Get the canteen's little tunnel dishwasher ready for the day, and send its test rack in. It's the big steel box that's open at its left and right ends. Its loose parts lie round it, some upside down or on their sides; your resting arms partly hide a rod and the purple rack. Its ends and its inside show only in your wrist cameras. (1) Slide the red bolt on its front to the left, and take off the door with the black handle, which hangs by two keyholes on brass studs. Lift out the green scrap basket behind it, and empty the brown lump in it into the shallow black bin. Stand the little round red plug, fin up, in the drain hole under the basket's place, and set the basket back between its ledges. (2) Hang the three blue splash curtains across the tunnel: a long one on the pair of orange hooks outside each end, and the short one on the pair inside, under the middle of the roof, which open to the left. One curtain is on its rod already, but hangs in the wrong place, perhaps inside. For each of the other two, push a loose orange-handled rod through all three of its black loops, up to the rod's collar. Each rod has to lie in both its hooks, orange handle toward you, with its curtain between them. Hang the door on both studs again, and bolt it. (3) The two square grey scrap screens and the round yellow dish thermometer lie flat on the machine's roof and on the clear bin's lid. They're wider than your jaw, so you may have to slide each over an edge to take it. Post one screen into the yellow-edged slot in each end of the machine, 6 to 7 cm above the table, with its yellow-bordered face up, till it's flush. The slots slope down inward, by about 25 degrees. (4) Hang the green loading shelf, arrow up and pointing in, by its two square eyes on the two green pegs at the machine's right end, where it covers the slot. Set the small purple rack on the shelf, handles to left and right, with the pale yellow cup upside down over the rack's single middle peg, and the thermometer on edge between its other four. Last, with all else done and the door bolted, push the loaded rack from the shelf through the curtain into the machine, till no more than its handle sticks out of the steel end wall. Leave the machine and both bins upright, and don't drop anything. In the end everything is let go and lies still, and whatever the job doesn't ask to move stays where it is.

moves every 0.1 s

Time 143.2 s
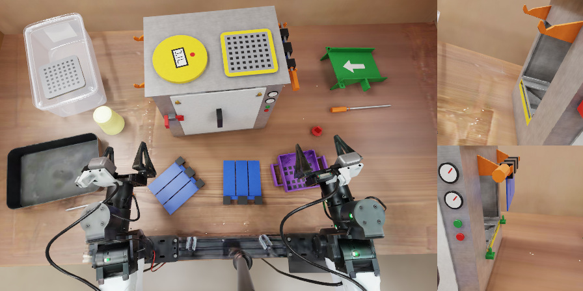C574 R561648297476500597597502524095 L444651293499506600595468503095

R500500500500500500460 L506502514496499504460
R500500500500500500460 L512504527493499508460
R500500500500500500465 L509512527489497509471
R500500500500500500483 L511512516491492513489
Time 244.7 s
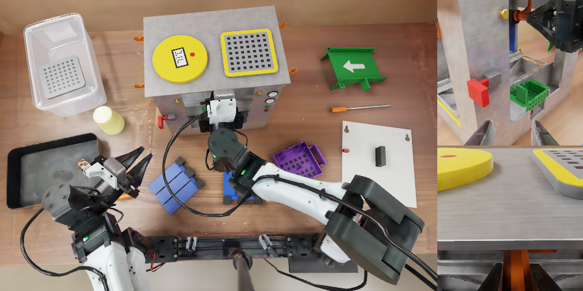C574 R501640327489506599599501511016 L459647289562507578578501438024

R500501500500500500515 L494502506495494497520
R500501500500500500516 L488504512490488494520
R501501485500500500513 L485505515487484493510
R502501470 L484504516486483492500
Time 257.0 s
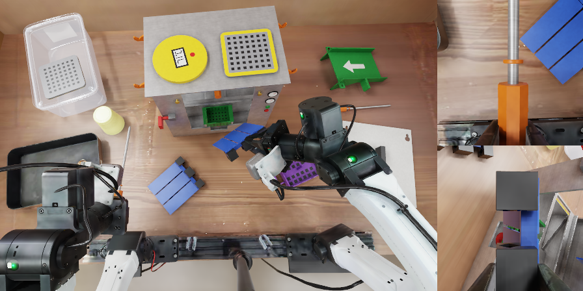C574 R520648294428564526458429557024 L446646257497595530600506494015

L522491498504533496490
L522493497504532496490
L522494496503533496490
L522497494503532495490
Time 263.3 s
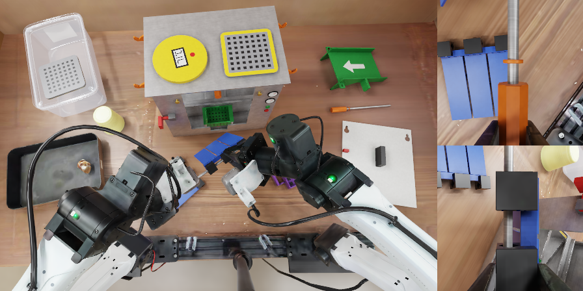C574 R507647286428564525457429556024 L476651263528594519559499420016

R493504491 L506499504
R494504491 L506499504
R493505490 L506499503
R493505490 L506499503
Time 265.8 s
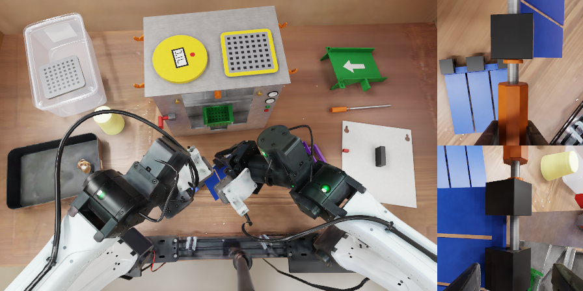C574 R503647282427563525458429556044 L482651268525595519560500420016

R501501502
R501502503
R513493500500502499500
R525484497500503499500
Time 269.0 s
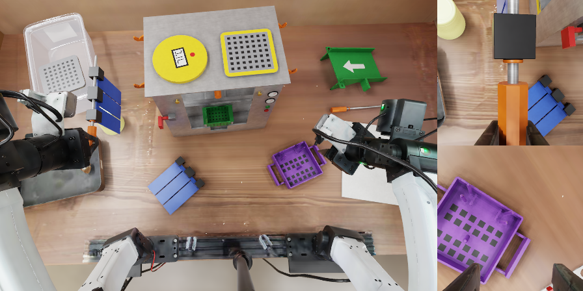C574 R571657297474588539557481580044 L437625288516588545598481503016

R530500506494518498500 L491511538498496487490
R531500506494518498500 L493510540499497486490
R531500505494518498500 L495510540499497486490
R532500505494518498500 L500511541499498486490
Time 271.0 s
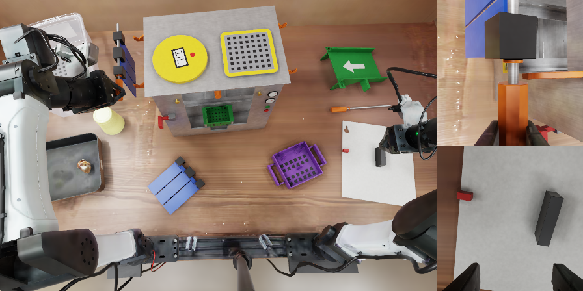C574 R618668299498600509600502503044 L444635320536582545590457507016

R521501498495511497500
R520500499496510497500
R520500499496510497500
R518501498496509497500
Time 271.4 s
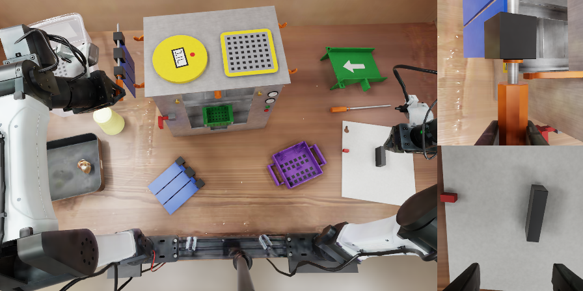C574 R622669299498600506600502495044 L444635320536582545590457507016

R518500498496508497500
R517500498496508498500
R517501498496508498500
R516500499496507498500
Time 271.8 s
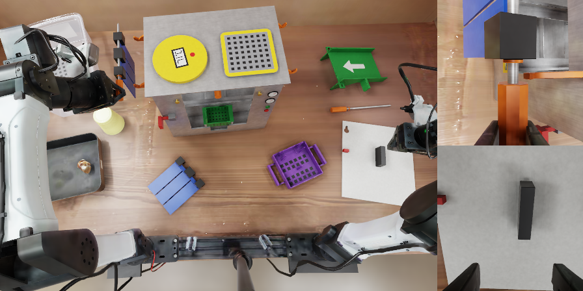C574 R625670298498600503599502488044 L444635320536582545590457507016

R513499499497505497500
R510498500498503497500
R509498499498502497500
R509498500499502497500
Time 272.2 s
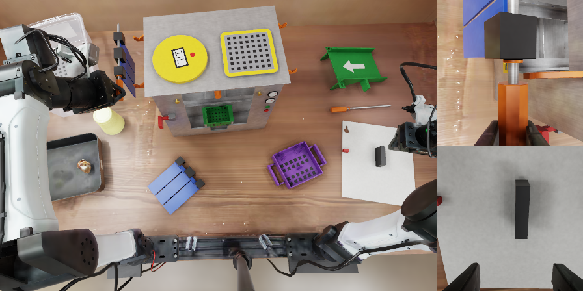C574 R625670298498600502599502486044 L444635320536582545590457507016

R509498500499502497500
R507499499
R505500499
R502500500
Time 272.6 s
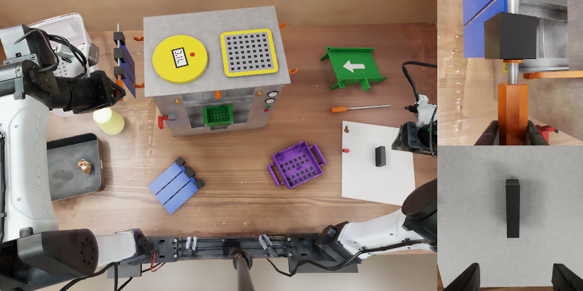C574 R627670298500600501599500485044 L444635320536582545590457507016

hold
hold
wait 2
R499515502500499500494 L508500500499500499490
R499530503500498500494 L515501500
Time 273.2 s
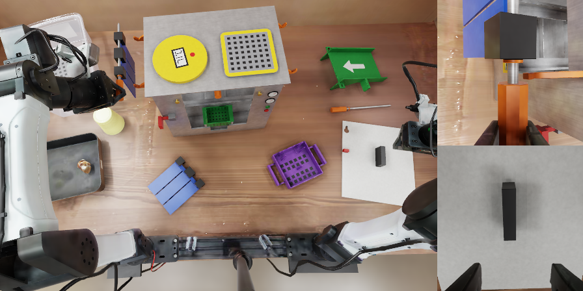C574 R629671299502600502599498484040 L445635321536582544590457506016

R496539501 L519501501498500498490
R491544494496498504500 L519502499498499498490
R491540494497498503500 L515501499498498498490
R491535495498498503500 L513502498498497498490
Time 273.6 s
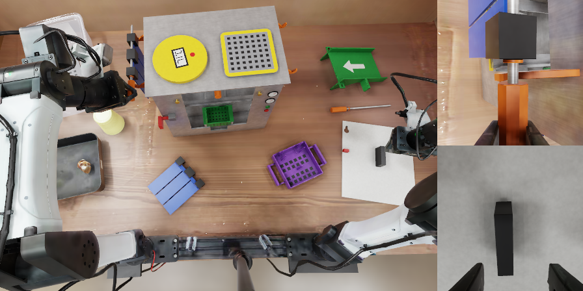C574 R629682300502600502599498484039 L451637321539582542589455505016

R491526494498498503500 L509499498498497499490
R491523495498498503500 L506501497498497499490
R491521495498498502500 L504502497499497500490
R491520495498498502500 L504503497498497500490
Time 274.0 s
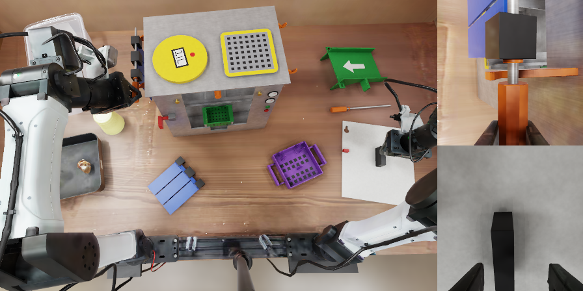C574 R629688300502600502599498484039 L453638321539582541589455506016

R491519494498498503500 L503502497
R491517495498498502500 L502500498
R491517495498498502500 L501499498
R491517495498498503500 L501497498
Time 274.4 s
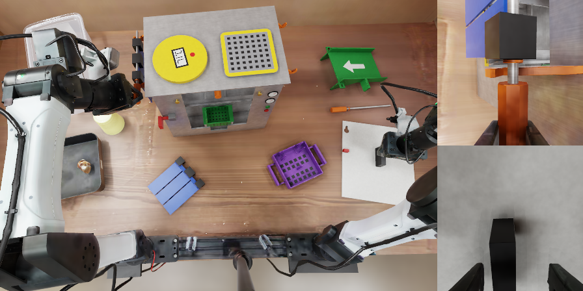C574 R629691300502600502599498484039 L453639320539583541589454507016

R491516495498498503500 L502497498
R491513495498498502500 L501497498
R491510495498498502500 L501497499
R491508495498498502500
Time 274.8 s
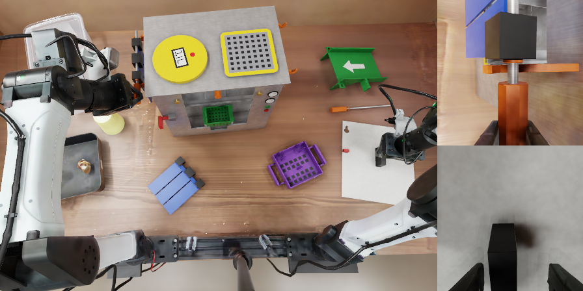C574 R629693300502600502599498484039 L453639320538583541589455508016

R491508495498498502500
R491508496499498502500
R491508495498498502500
R492506497
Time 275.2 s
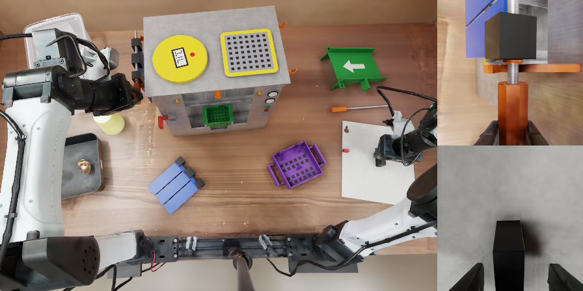C574 R628694299501600501599499485039 L453639320538583541589455509016

R495503499
R497502500
hold
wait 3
L500500500
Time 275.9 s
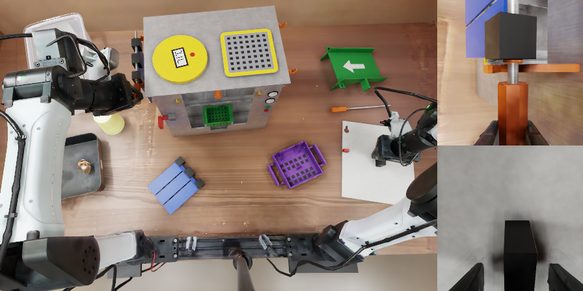C574 R627695299500600500599500486039 L453639320538583541589455509016

L500501499499501500490
L500501498
L500502498498501500490
L500505499
L500507500497501500490
L500509502
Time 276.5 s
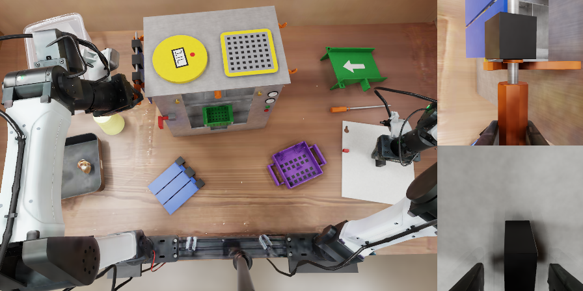C574 R627695299500600500599500486039 L453639320538583540589455509016

L500511503497501500490
L500511503497501500490
L500511503497501500490
L500511503497500500490
L499511503497500500490
L499510501497500500490
L499507500
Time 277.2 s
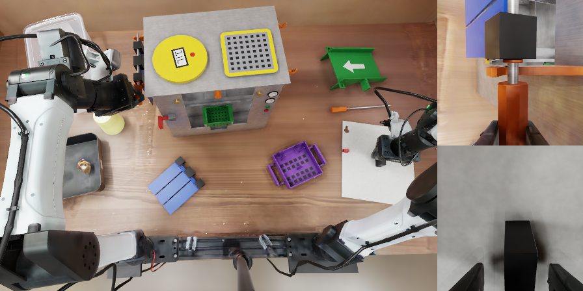C574 R627695299500600500599500486039 L453641320538584539589455510016

L499504500
hold
hold
hold
R500500500501500500462 L500501500500500500516
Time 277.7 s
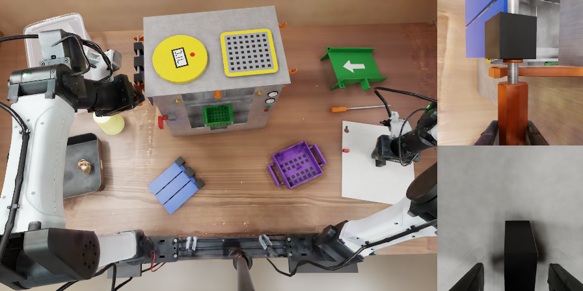C574 R627695299500600500599500486027 L453642320538584538589455510016

R500500500501500500462 L500501500499500500516
R500499499500500500486 L500500499499500500513
R500499499500500500487
R500499499500500500487
R500499499500500500487
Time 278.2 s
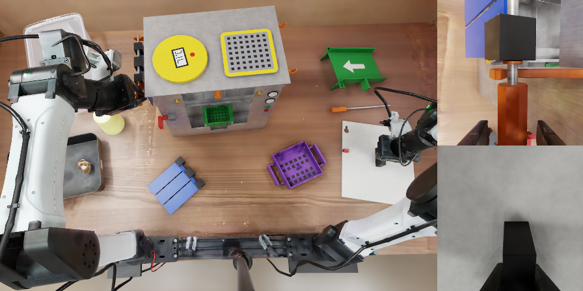C574 R627695299500600500599500486014 L453642320538584538589455510030

L494487494
L487475489
L485467493504501500500
R498485499 L485470496510501501500
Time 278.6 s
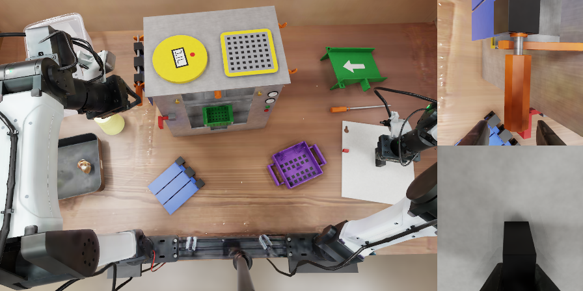C574 R627695299500600500599500486014 L451638316538586535589456512030

R497470499501501501490 L491478493512503501500
R497455501 L494479488514503501500
R502456507505501498490 L496481487512503500500
R501452517512503495490 L498487487513503500500
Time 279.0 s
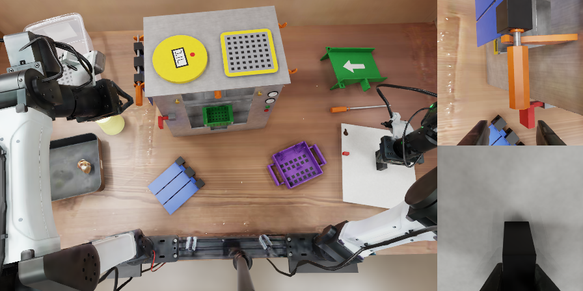C574 R624689295496600495599503486014 L448633314537583543590457505030

R493449519515504496490 L499494487514504500500
R484445518516505497490 L500497484515504501500
R487454517514505498490 L501494487512504500500
R484457516514506498490 L502494487512504500500
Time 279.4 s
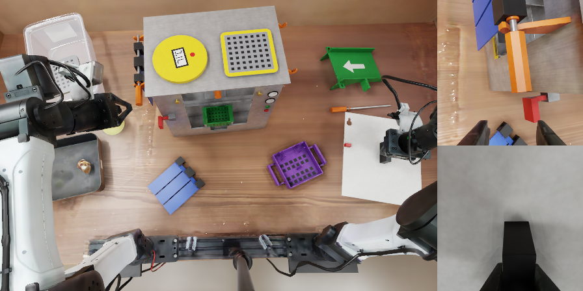C574 R620677297498600506599502484014 L448634310537578551591459497030

R480457515514506499490 L501497488514504501500
R474452517516506499490 L502498485515504501500
R478459514515506499490 L502495487512504500500
R477462513514506500490 L503496487512505500500
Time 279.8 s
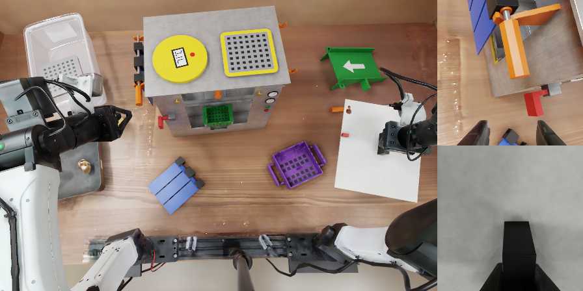C574 R613667301500599517598503482014 L448634307537572559592462489030

R474463512514506501490 L503498488514505501500
R469459513515505500490 L504500485515505501500
R475464511513505500490 L504497487513504500500
R474464510513505500490 L505497488512505500500
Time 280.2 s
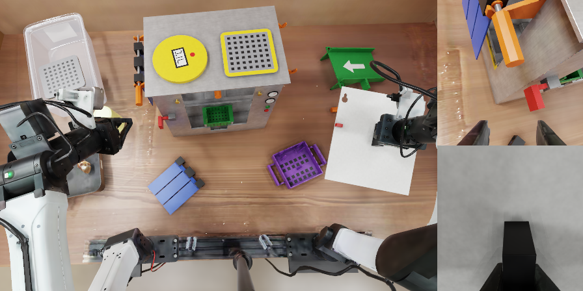C574 R605658304502596528598503481014 L448635303537565567592466481030

R473465510513505500490 L505499488513505501500
R469460511516504500490 L506500486515505501500
R477465508514504500490 L505498488512504501500
R476466508514504500490 L506498488512505500500
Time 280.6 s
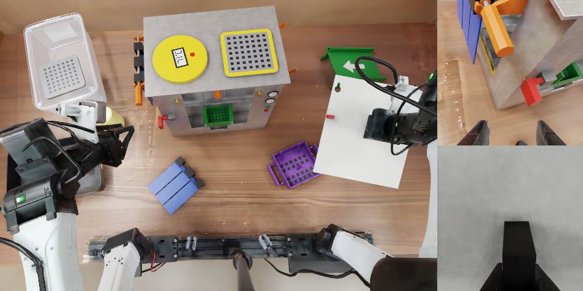C574 R596650306503592538598505482014 L449636299538557573592472474030

R473467509514504500490 L506500489513505501500
R468463509516503499490 L507502486515506501500
R477467506514504499490 L507499488512505500500
R477468505515504500490 L508499488512505500500
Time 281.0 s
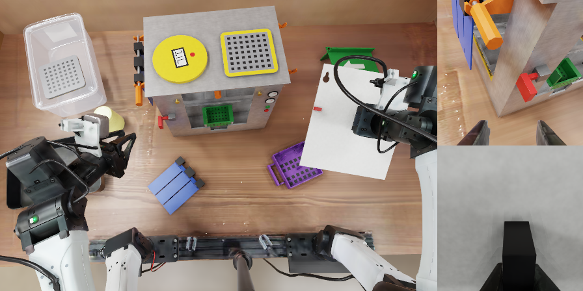C574 R585642309502587549599506485014 L451638296539549578592478468030

R474469504516504500490 L508499489514505501500
R467466503517503500490 L509502487515505501500
R476469501515504501490 L508501489512505500500
R477472501515504502490 L508501489511506500500
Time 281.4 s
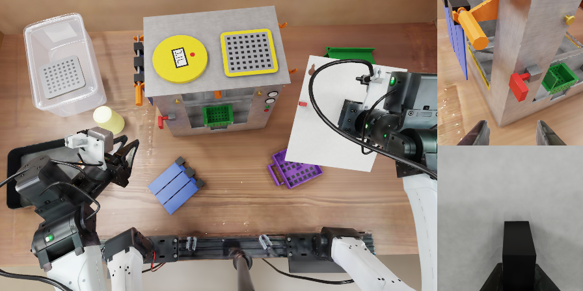C574 R575636310500580560599508489014 L452639293540539583591485462030

R473474501516504502490 L508502488512506501500
R465472499518502502490 L509502486515506501500
R477474499516504503490 L509500489512505501500
R479477498516504503490 L509501488512506501500
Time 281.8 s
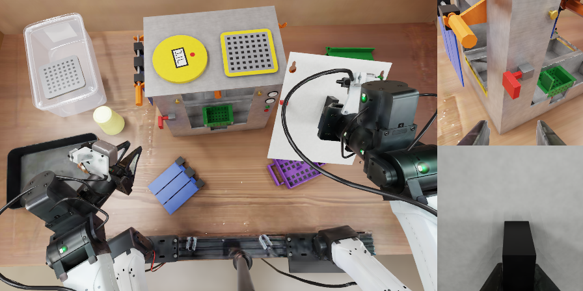C574 R563632309496571570599510495014 L454640290542530586590492458030

R475480499517504503490 L509501488514506501500
R466481497518501504490 L510502485516506502500
R481482498514504504490 L510501488511506501500
R482485498514505504490 L508499492506505500500
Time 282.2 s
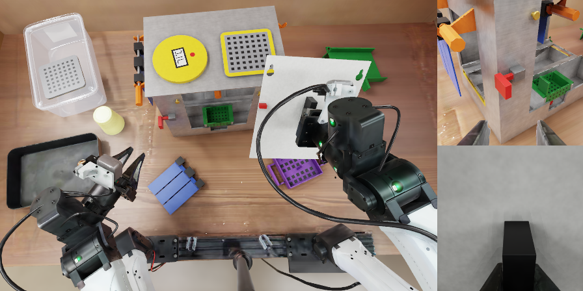C574 R551631308491562578599512502014 L456641287545520587589499454030

R477486500517504504490 L505498496503503499500
R468488498519501505490 L503498497503502500500
R481488498514504504490 L502498498
R483491498513505503490 L501498498
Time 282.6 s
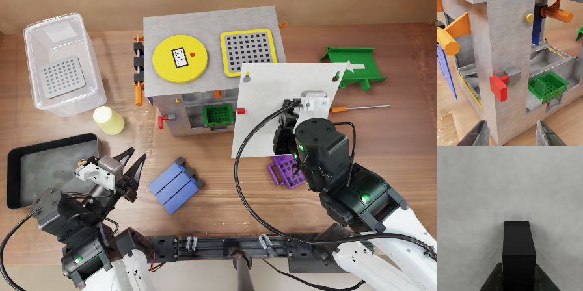C574 R539633307486551585599512509014 L456641286546519587588500453030

R479491500516504503490
R471496498516503503490
R482499499512504501490
R483502499511505500490
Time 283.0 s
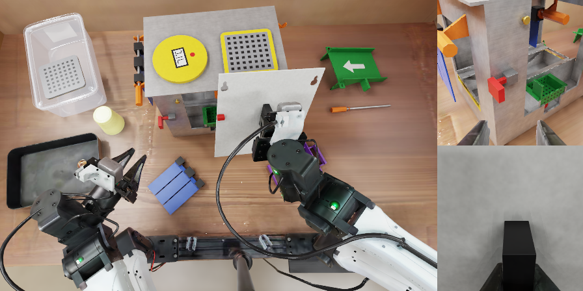C574 R528635306482539590598512515014 L457641286547518586588500452030

R480502499513505501490
R472505497514504500490
R482505498511504498490
R485508497511506497490
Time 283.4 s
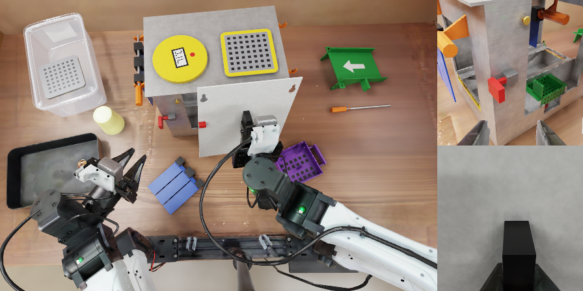C574 R517640305479528594598511518014 L457641286547518586588500452030

R484508497513506497490
R477514495514506496490
R487514496510506494490
R490518497509507493490
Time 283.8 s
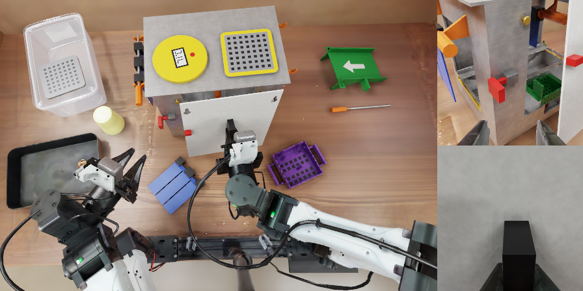C574 R508647303480516597598507519014 L457641286547518586588500452030

R490517499511508495490
R487520498510508495490
R492519506507507492490
R497510514505506494490
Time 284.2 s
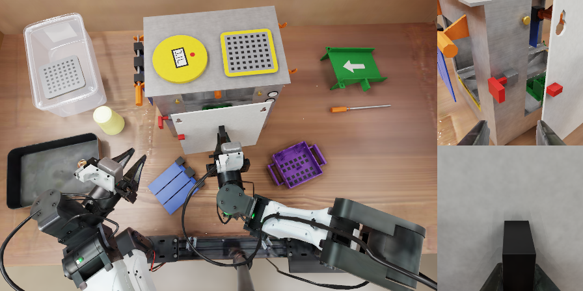C574 R503655303484507599599501516014 L457641286547518586588501452030

R498502518504505497490
R498495515503504500490
R496489515503503503490
R493484515503502505490
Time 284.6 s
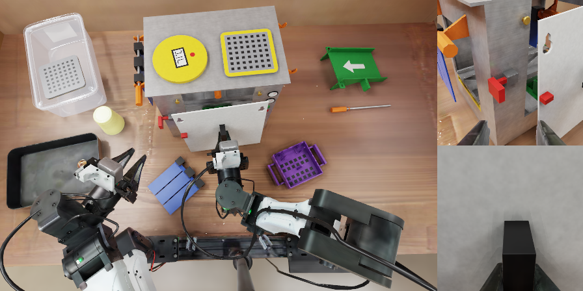C574 R505658306488507599599495513014 L457641286547518586588501452030

R492483516503501506490
R492484516503501506490
R492485515503500506490
R491485515503500506490
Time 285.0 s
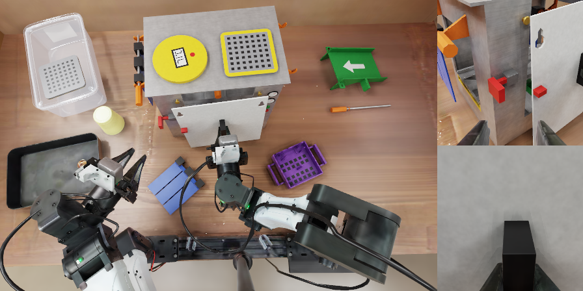C574 R504658309488507599599494512014 L457641286547518586588501452030

R491485514503500506490
R491484512503500507490
R492484509503500507490
R493483508503500507490
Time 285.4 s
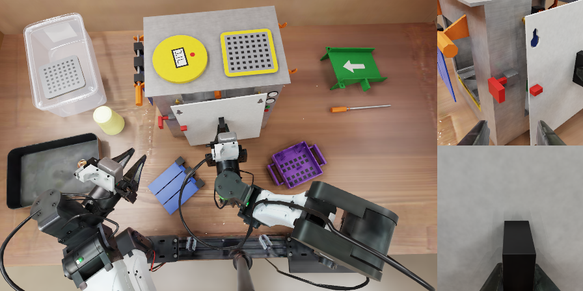C574 R504658310488507599599494513014 L457641286547518586588501452030

R493483507503501507490
R494483507503501507490
R494483507503501507490
R496487506503501505490
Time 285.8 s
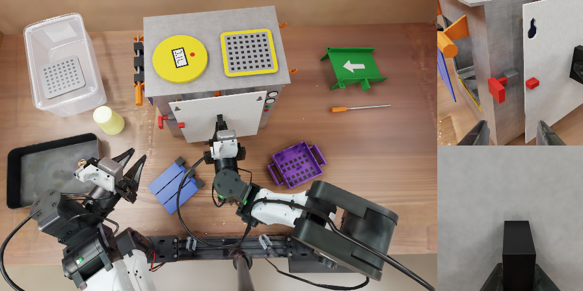C574 R503656312488505599599498512014 L457641286547518586588501452030

R498492504501501503490
R499497502
hold
hold
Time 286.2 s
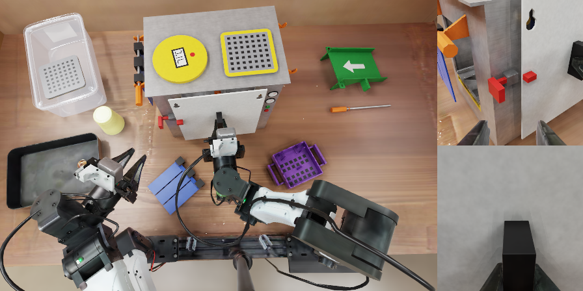C574 R502654312488504599599499512014 L457641286547518586588501452030

hold
R500500503
R500499506500500502490
R500499506
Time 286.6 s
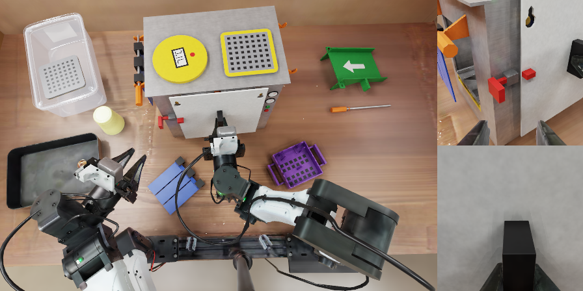C574 R503654314490504599599500510014 L457641286547518586588501452030

R499501504
R497502501
R497502501
R498502500
R498502500
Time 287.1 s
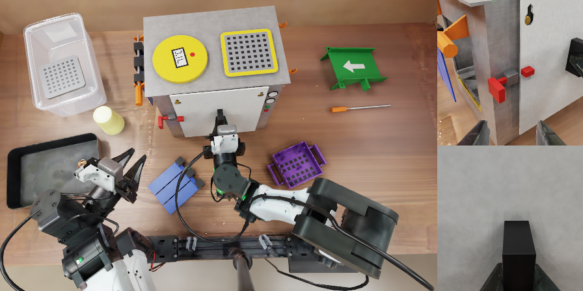C574 R503654314489504599599500511014 L457641286547518586588501452030

hold
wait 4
R500499501
R500500502
R499500503
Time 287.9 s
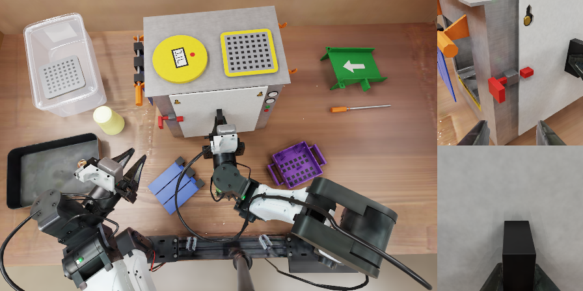C574 R502654315489504599599501511014 L456641286547518586588501452030

R499500504
R500500504
R500500505
R500501503
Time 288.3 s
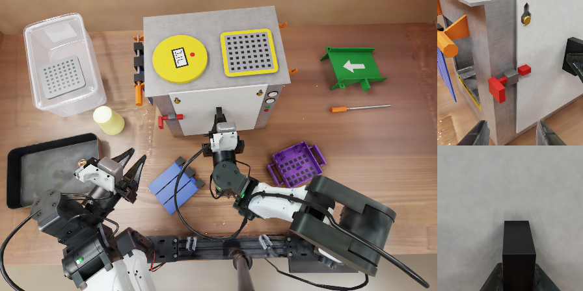C574 R502654316489504599599501511014 L456641286547518587588501452030

hold
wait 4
R501503501
R501505500
R501508500
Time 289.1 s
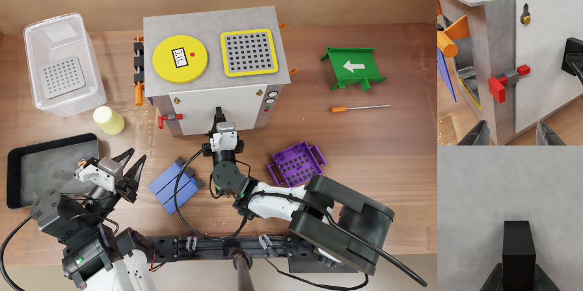C574 R502654316489503599599501511014 L456641286547518587588501452030

R502510500
R502511500500500498490
R503513500
R503514499
